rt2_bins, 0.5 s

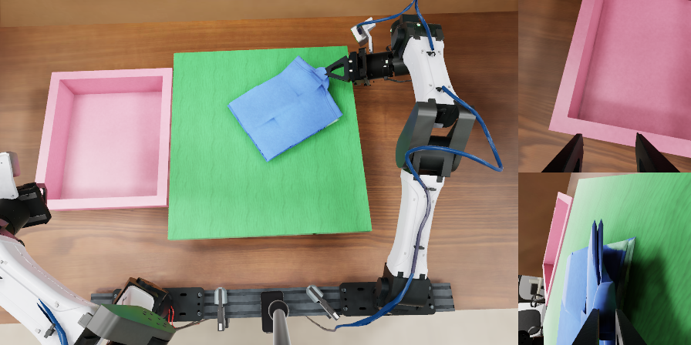R 507 -151 120, 9 94 -34, 31 -35 -88, 12. L 212 443 211, 62 12 -77, 19 -98 0, 32. Camera 18 18 885, 31 0 -95, -3 -100 -1

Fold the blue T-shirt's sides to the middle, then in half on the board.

0 128 128 128 128 129 128 166 128 128 128 128 128 128 165
